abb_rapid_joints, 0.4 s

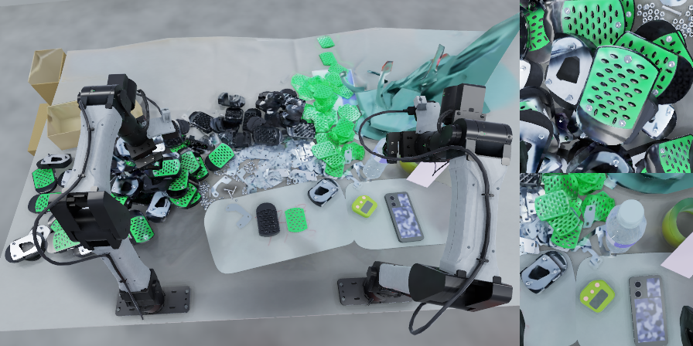R joints -13 76 98 -83 -7 -11, 276 -350 309, 49 1 -87, 0 -100 -1, 98. L joints 1 108 112 -89 7 65, 364 295 207, 10 -11 -99, -90 -43 -4, 98. Camera -103 11 924, 47 -1 -88, -4 -100 -1
T_ROB_R: MoveAbsJ [-12.8,76.1,97.9,-83.0,-6.8,-10.5], vmax, fine, tool0;
T_ROB_R: g_MoveTo 98.2;
T_ROB_L: MoveAbsJ [0.9,107.9,112.0,-88.7,6.7,65.3], vmax, fine, tool0;
T_ROB_L: g_MoveTo 98.2;

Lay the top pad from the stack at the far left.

T_ROB_L: MoveAbsJ [-1.4,113.0,113.3,-90.6,3.2,78.1], vmax, fine, tool0;
